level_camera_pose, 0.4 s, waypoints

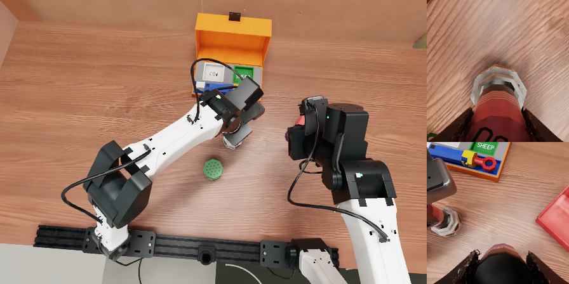R 210 593 228, -11 77 63, 98 0 18, 37. L 69 715 276, 22 96 19, 63 1 -78, 36. Camera 814, 1 95 32, 100 -1 0
R553648307489577563598500518037 L517679319522596519563501422036

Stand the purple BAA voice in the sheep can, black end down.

R553648307488577563598500518030 L517682319520596517562501422030
